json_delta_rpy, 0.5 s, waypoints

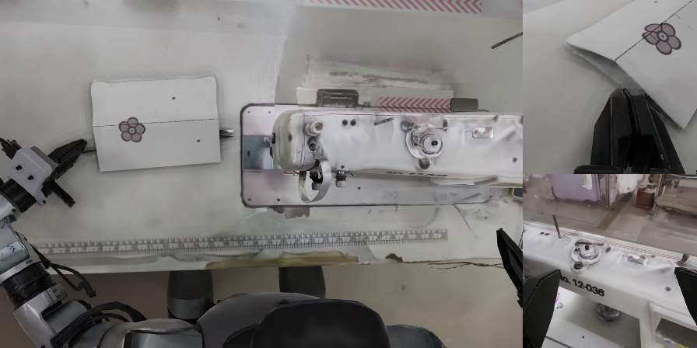R 170 -272 308, 87 40 -28, 41 -91 -3, 82. L 245 298 24, 68 -61 -40, -66 -75 2, 0. Camera 207 118 752, 1 -15 -99, 5 -99 15

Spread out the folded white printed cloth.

{"left": {"position": {"x": 11.9, "y": 2.6, "z": -4.0}, "rotation": {"roll": 1.2, "pitch": -0.6, "yaw": -1.8}}}
